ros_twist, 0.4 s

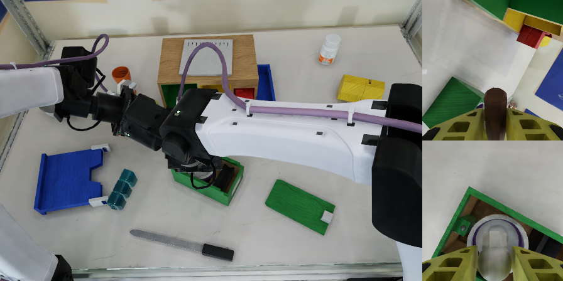R 260 66 89, 41 0 -91, 0 -100 0, 25. L 350 151 107, 12 -83 -54, 39 -46 80, 15. Camera -41 14 619, 54 4 -84, -1 -100 -5

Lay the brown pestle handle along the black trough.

right_twist: {linear: {x: 0.003, y: -0.001, z: -0.032}, angular: {x: 0.01, y: -0.03, z: -0.03}}
right_gripper: {position: 0.000}
left_twist: {linear: {x: 0.000, y: 0.000, z: 0.000}, angular: {x: 0.00, y: 0.00, z: 0.00}}
left_gripper: {position: 0.000}
